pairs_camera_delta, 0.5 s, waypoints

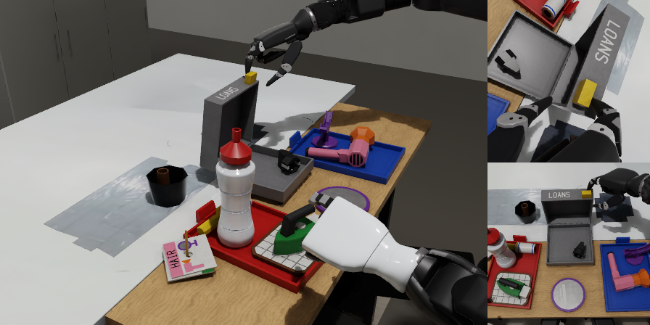R 32 -178 1131, -37 93 3, -92 -37 -11, 42, tips 21 65 204, 17 125 203, 3 68 134, -20 76 137, -43 84 138. L 132 78 782, -12 -15 98, -82 -54 -18, 59, tips 4 76 186, 9 154 181, 20 97 133, 42 104 129, 65 111 125. Camera 578, 1 -88 -48

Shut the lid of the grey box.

R: position x=+67 y=+27 z=-20 rotation rx=+5.5 ry=-4.5 rz=-3.6 grip=+5 thumb thumb_x=+0 thumb_y=+1 thumb_z=+0 middle middle_x=+0 middle_y=+0 middle_z=+0 | L: position x=+0 y=+0 z=+0 grip=+3 thumb thumb_x=+0 thumb_y=+0 thumb_z=+0 index index_x=+0 index_y=+0 index_z=+0 little little_x=+0 little_y=+0 little_z=+0
